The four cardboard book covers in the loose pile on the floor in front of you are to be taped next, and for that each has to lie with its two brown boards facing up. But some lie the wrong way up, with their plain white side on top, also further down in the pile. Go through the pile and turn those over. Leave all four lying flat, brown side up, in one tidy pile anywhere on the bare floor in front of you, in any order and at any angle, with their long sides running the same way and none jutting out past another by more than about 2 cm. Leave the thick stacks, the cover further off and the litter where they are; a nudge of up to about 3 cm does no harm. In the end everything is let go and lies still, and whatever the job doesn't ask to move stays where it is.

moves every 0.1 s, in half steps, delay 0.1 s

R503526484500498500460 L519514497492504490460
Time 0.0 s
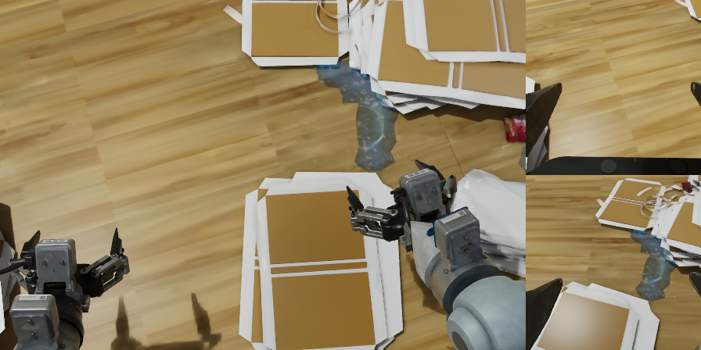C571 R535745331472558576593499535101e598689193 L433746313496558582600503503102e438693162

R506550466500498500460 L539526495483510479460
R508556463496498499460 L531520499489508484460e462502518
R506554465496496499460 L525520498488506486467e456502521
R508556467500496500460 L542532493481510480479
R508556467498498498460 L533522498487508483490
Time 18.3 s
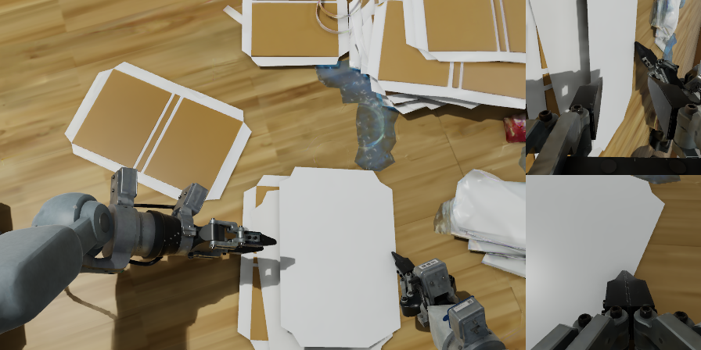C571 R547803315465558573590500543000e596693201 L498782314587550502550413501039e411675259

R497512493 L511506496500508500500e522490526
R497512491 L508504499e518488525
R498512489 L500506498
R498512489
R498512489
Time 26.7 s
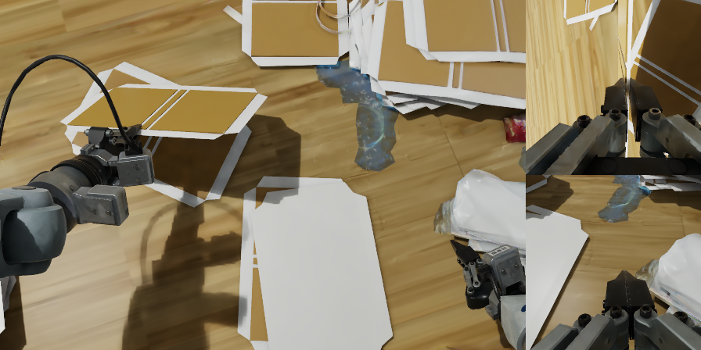C571 R566779314465559573590500543000e614676192 L448761355531562572502575434005e395635268

L464570518527514521496
L468570519527516521496
L466572519529516521496
L472546511516508513496
L486530502503502507496
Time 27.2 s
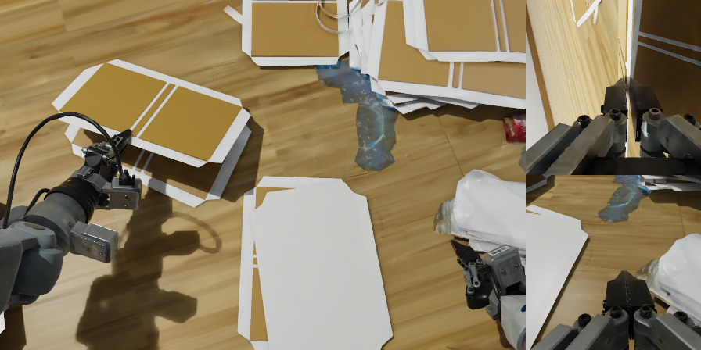C571 R566779314465559573590500543000e614676192 L441777358532550580483586453005e402653268

L497518508
L502522500e508526491
L500516500e504522490
L498510502500498498514
L498508502502500500509
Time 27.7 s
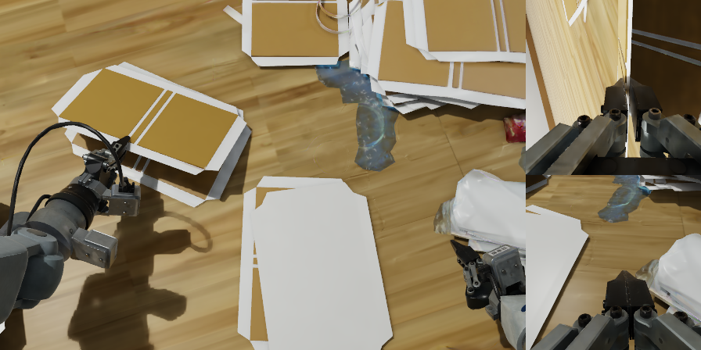C571 R566779314465559573590500543000e614676192 L440781359531550581482586453006e405659267

L499524492502500500518
L497542483500500500512
L496558479498500500513
L492558486500500500507
L491554492
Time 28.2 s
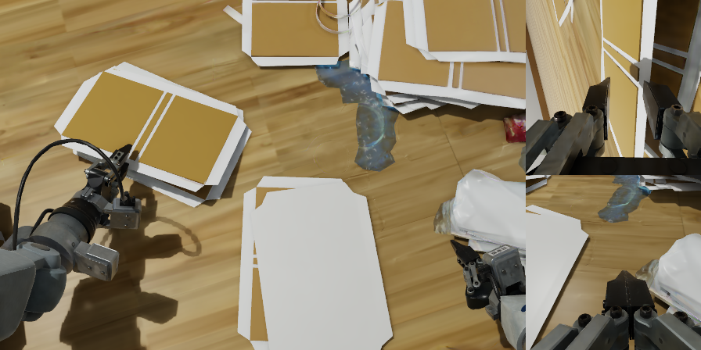C571 R566779314465559573590500543000e614676192 L440791355532550580482586453028e408666264

L491550494
L487526483
L483504471
L479496458
L486496453
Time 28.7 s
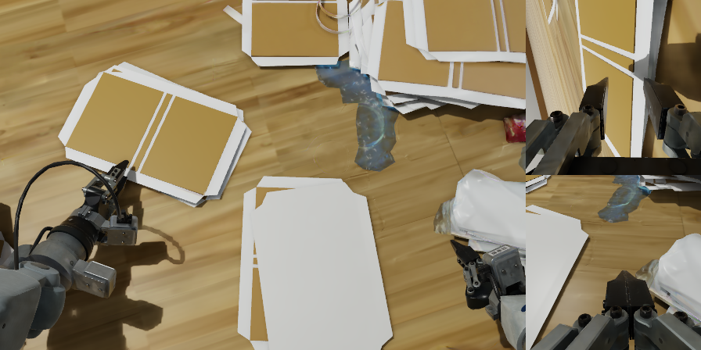C571 R566779314465559573590500543000e614676192 L436796350531550581482587454029e410672261

L491496458e467490482
L496498475e478496486
L498472489
L502446490
L501458496
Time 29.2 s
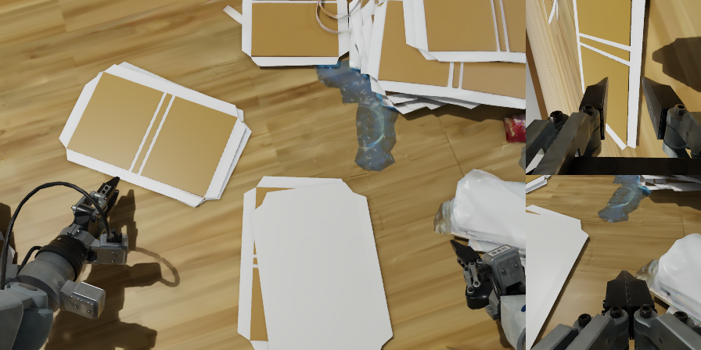C571 R566779314465559573590500543000e614676192 L434791344531550581482587453029e403668259

L509486495
L509502493
hold
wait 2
R470506495 L495490491489494492510
R443514492 L491478482480488484510
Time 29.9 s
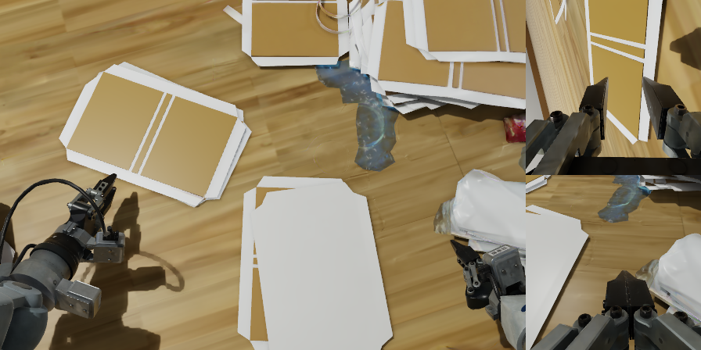C571 R565779314466559573590499543000e613677192 L434789342531552579484585450032e398662259

R444512492 L494474489484490487508
R450516495 L509478483482490485500
R444522494 L513478474479486480500
R449522489 L509480481484488485500
R457530492 L518482481482490485500
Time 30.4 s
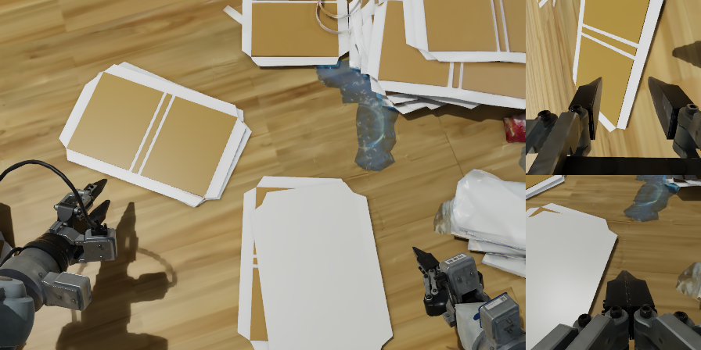C571 R549783312465559573590501543000e606683192 L433784337530561573501577436039e391652257

R454540494 L523482475479486482500
R459532493 L517484485484490485500
R475544494 L527488482484490485500
R482562497 L526488478479486482500e481486480
R485556493 L523488484484490485500e483490483
